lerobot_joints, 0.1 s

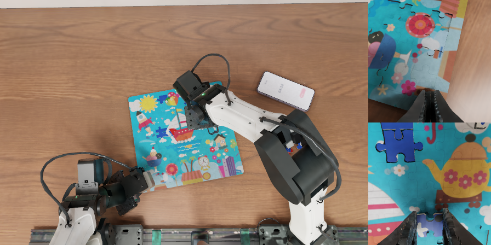R joints 39 119 77 -38 8 29, 337 -15 28, 21 -1 -98, 14 -99 4, 24. L joints 2 55 4 -21 38 61, 138 157 20, 28 -60 -75, -90 -43 1, 0. Camera 27 30 890, 33 1 -95, 0 -100 -2
{"right_j1.pos": 39.0, "right_j2.pos": 118.9, "right_j3.pos": 76.9, "right_j4.pos": -38.5, "right_j5.pos": 7.7, "right_j6.pos": 29.0, "right_grip.pos": 26, "left_j1.pos": 2.2, "left_j2.pos": 54.8, "left_j3.pos": 4.3, "left_j4.pos": -21.4, "left_j5.pos": 38.3, "left_j6.pos": 60.9, "left_grip.pos": 0}

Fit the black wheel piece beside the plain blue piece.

{"right_j1.pos": 38.9, "right_j2.pos": 118.9, "right_j3.pos": 75.8, "right_j4.pos": -38.0, "right_j5.pos": 7.7, "right_j6.pos": 28.6, "right_grip.pos": 22, "left_j1.pos": 2.4, "left_j2.pos": 55.3, "left_j3.pos": 3.5, "left_j4.pos": -23.1, "left_j5.pos": 35.9, "left_j6.pos": 61.4, "left_grip.pos": 0}
